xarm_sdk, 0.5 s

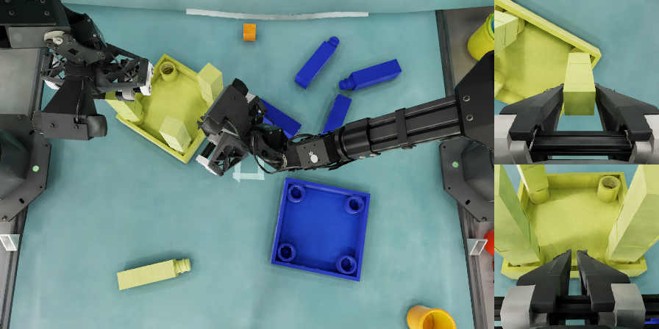R 86 80 41, 46 70 -55, 84 -55 0, 4. L 111 220 116, 1 0 -100, 7 100 0, 30. Camera -131 7 668, 21 -1 -98, 0 -100 1
right.set_servo_cartesian([85.5, 80.0, 41.1, -179.6, -56.8, 56.5])
right.set_gripper_position(56)
left.set_servo_cartesian([110.7, 220.2, 115.5, -179.9, 0.4, 176.3])
left.set_gripper_position(389)

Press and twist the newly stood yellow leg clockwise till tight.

right.set_servo_cartesian([84.4, 74.0, 30.2, -180.3, -55.3, 57.2])
right.set_gripper_position(57)
left.set_servo_cartesian([107.3, 228.2, 106.2, -181.0, -1.4, 155.4])
left.set_gripper_position(246)
